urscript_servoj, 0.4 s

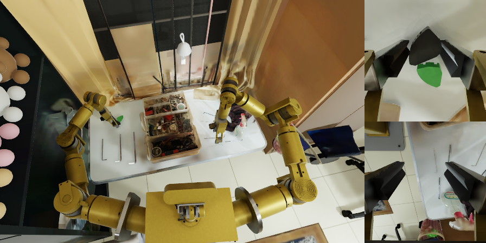R joints 5 75 30 -72 84 123 -18, 375 -193 246, 0 -1 -100, 100 0 0, 61. L joints 5 53 -1 -45 -91 79 -141, 622 464 26, 10 -11 -99, 88 48 4, 46. Camera -119 30 1322, 49 -3 -87, -6 -100 0
servoj([0.0877, 1.3160, 0.5256, -1.2602, 1.4636, 2.1513, -0.3120]) # right
rq_move(85) # right
servoj([0.0807, 0.9182, -0.0258, -0.7839, -1.5852, 1.3820, -2.4632]) # left
rq_move(126) # left

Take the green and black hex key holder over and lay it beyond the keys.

rq_move(81) # right
rq_move(81) # left
